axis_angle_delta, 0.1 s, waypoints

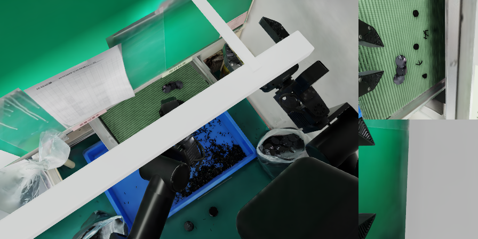R 438 -223 610, 99 6 14, 5 -100 5, 103. L 485 -60 229, 71 -25 -65, -24 -96 11, 41. Camera 172 120 1214, 25 -17 -95, -56 -83 0

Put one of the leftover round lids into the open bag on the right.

right position: -0.1 0.0 0.0; rotation: 0.16 -0.96 -0.24 0.5
left position: 3.1 -2.2 -0.6; rotation: -0.52 -0.36 0.77 6.9; gripper: 4.2
